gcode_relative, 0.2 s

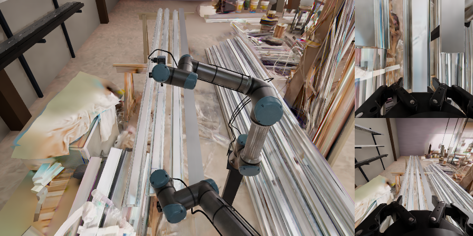R 533 -382 1327, 25 -81 -53, -96 -29 1, 87. L 297 146 910, -22 -7 -97, -93 -28 23, 88. Camera 182 578 1912, 20 -72 -66, -96 -28 1

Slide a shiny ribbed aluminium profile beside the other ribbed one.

T1 G91 G1 X-0.1 Y0.1 Z-0.3
T2 G91 G1 X-1.9 Y-0.5 Z-2.6 A1.1 B-3.2 C0.0 S87.6
